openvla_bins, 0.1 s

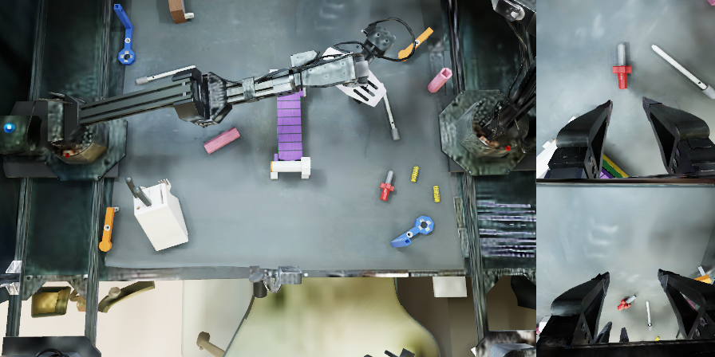R 217 -432 1010, 1 18 98, 100 -5 0, 62. L 187 -213 1025, 22 -8 97, 77 63 -12, 38. Camera 1039, -1 -18 -98

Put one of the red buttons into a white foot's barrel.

128 128 128 128 128 128 255 128 128 128 128 128 128 149
